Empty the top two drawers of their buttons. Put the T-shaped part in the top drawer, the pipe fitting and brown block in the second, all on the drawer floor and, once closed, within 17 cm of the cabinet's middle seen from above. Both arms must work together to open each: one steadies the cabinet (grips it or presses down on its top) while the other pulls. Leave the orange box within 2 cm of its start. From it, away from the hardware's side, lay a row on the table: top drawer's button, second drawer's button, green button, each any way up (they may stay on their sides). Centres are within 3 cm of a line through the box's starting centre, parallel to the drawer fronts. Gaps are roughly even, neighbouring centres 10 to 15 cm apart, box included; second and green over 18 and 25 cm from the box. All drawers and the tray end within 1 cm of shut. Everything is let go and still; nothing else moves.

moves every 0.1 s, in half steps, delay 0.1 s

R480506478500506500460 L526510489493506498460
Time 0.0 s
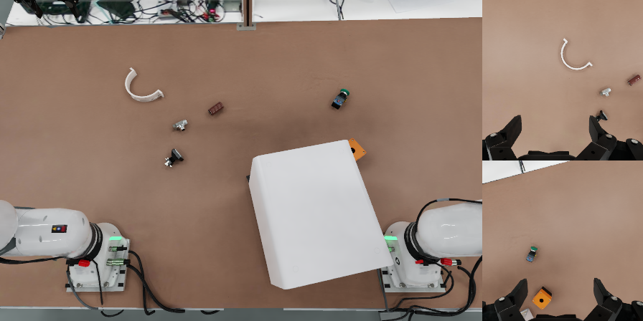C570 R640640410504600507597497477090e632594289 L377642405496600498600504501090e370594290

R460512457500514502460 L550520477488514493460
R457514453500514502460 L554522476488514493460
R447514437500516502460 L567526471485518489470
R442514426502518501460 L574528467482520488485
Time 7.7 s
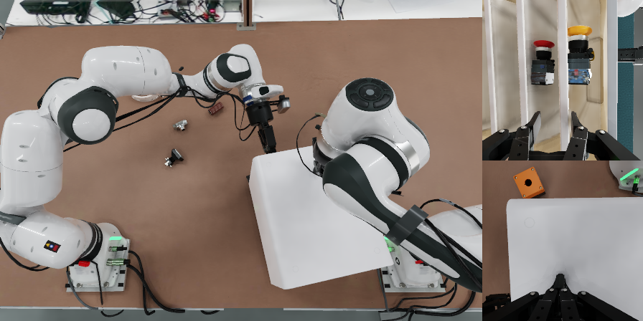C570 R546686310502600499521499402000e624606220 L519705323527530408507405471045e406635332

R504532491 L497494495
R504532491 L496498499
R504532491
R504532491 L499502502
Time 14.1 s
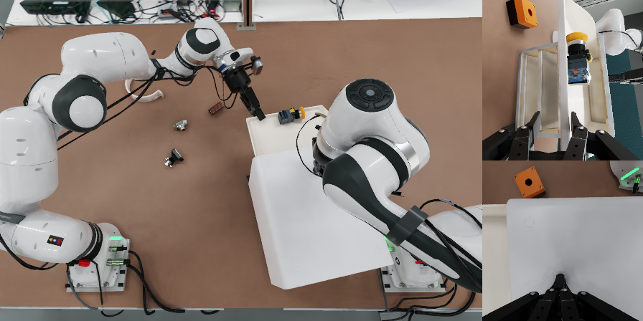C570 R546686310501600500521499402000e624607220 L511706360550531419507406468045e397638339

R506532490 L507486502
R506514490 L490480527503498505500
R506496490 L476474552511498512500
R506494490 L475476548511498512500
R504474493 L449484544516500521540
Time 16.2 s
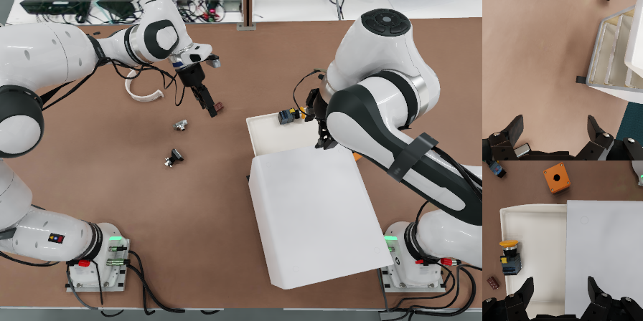C570 R541672332491600497524499403076e618598237 L465713369530584455544446428086e384604311

R487488586499490504500 L388516450533490531500
R489490579499490504500 L399514452530490529500
R488490584497490505500 L402518449532486529500
R487490586500490506500 L404522448535486530500
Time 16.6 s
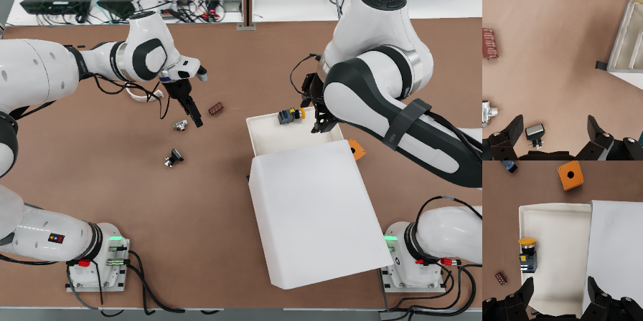C570 R540671341489599496527499404076e617595246 L454717365522591466550460423086e381598299

R486490582499490504500 L413522450532486527500
R485502578500490506500 L418528445534486526500
R483512577500490506500 L420534444536486526500
R483518570499490504500 L425534449534486526500
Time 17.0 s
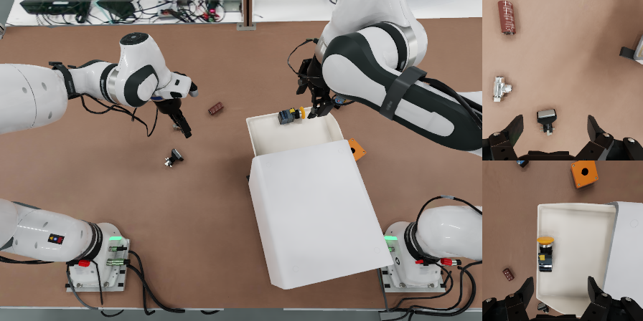C570 R538671352485599495529499404076e617593257 L443722359513597481557477421086e379594287

R485526553500492502500 L434540453528488522500
R485530539500494500500 L447540462523490517500
R489530528502494500500 L456540472520490513500
R493524520504494499500 L463534478518492512500
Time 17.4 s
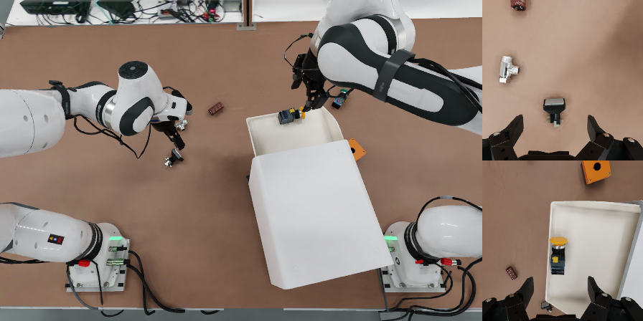C570 R535677359483598492532498405076e617592266 L434731353504600494562493422086e378592279

R496514517504496499500 L476520486513492509500
R502512514505496497500 L483516490510494506500
R503514512505496497500 L489514497507494504500
R503514512505498497500 L489514499505494505500
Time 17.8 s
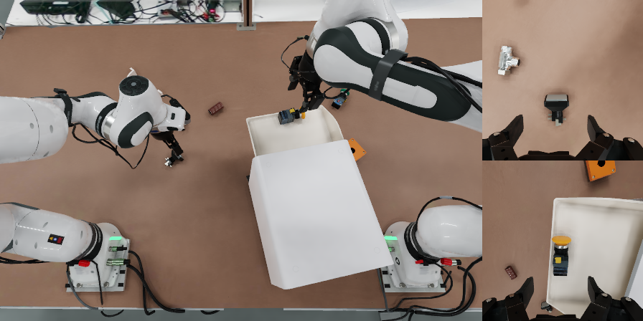C570 R534679359482598492532498405076e617592268 L432735351502600498563497422086e378592279

R505516511 L491518498503494505500
R507516511 L494520500503494503500
R507516511 L496522499503494503500
R506516509 L496524499503496503500
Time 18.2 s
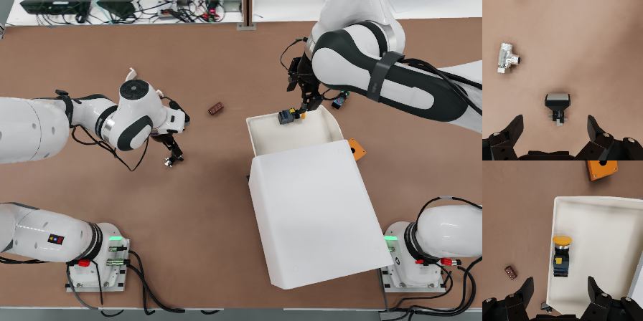C570 R534680360482598493532499405076e617593269 L431737351501600499563498422086e379593280

R504514509 L496520501503496503500
R506510509 L496514501503494503500
R507508511 L497508503503494503500
R507506511 L497504503503494503500
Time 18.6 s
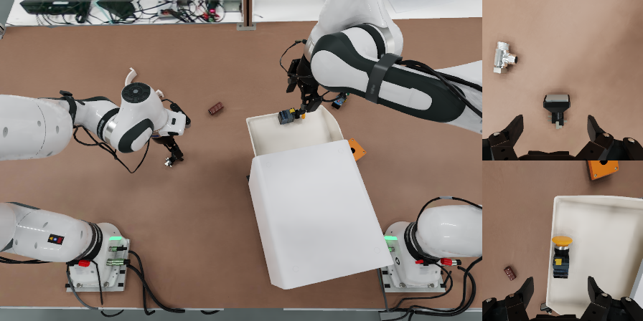C570 R533681359482598492533499405076e617593269 L431740350501600499563498422086e379593282

R507506511 L497502503503494503500
R507506511 L497502503502494501500
R507506511 L497502503502494501500
R506504509 L497502503502494501500
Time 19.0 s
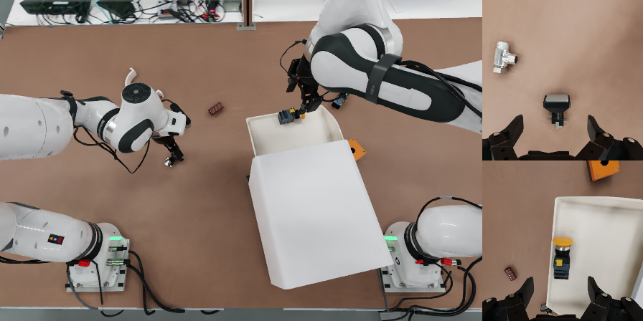C570 R534682360483598493533499406076e617593269 L431740351501600499563499422086e379593282

R503502505 L497502503
L496502501
L496502501
hold
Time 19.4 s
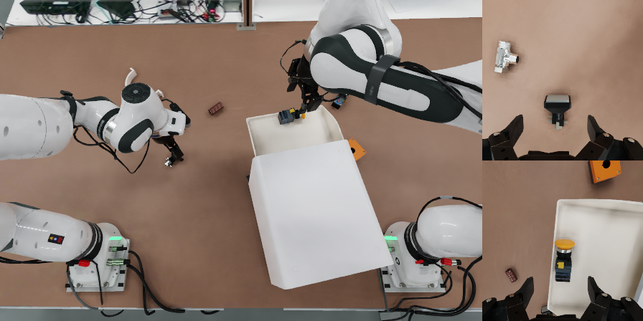C570 R534682361483598494533500406076e617593270 L431740351501600499564499423086e379593282

hold
hold
hold
hold
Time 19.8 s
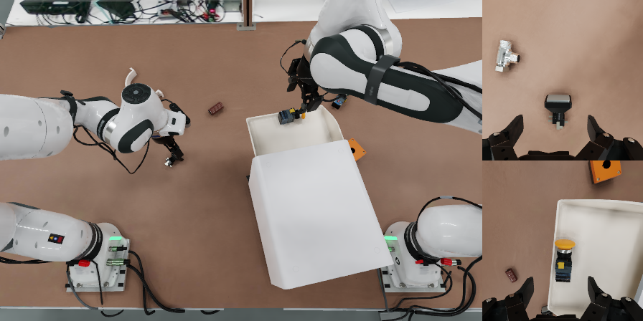C570 R534682361484598494533500406076e616593270 L431740351501600500565499424086e379593282

hold
hold
R492524494500508500500 L500524500500498500500
R485546489500514500500 L502548500500496500500
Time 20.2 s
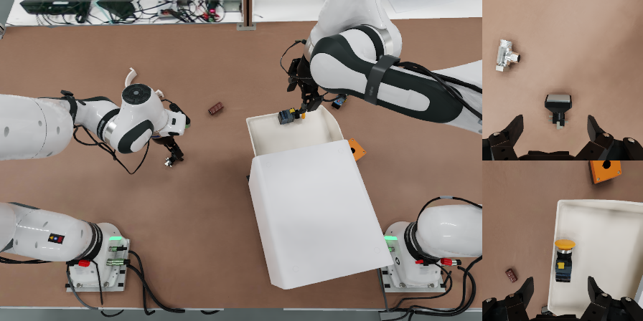C570 R534682361483598494533500406076e616593270 L430740351500600500565500424086e379593283

R487546489500514500500 L502548500
R487550489498508500500 L506556499
R490546494 L506552500
R491544496 L505548503
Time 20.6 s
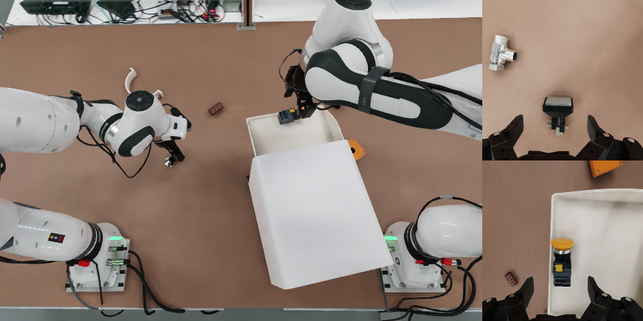C570 R532689359483598496528501404076e616593271 L430747351500600501566501425086e380594289

R491542496 L503542503
R493534496 L502532508
R495528495 L501524510
R495522495 L501520512
